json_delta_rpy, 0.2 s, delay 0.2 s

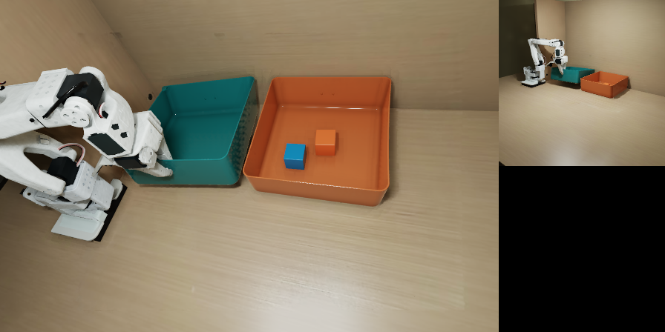R 159 45 85, 7 -2 -100, -10 99 -2, 2. Camera 403 -98 396, -33 46 -82, 94 25 -24

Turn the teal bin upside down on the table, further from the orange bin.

{"arm": {"position": {"x": 13.9, "y": -17.9, "z": 37.7}, "rotation": {"roll": -1.9, "pitch": -10.1, "yaw": 3.0}, "grip": 0.00}}
